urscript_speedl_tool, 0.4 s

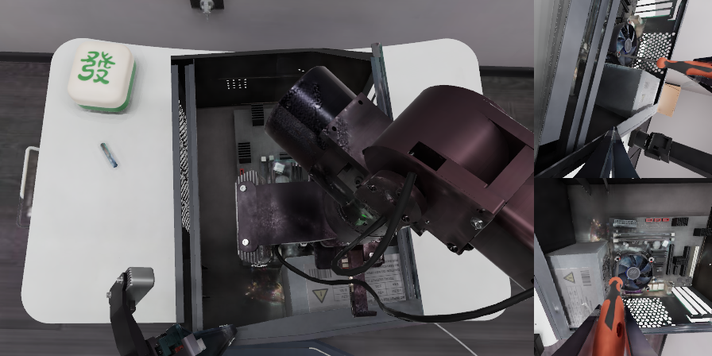R 73 474 81, -8 100 2, -5 -2 100, 22. L -38 526 -27, 73 55 40, 47 -83 28, 0. Camera 706, 1 96 27, 100 -1 0

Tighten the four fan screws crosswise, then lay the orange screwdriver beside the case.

speedl(in_tool([-0.001, 0.000, 0.001, 0.00, 0.00, 0.00]), a=5) # right
rq_move(255) # right
speedl(in_tool([0.000, 0.000, 0.000, 0.00, 0.00, 0.00]), a=5) # left
rq_move(255) # left
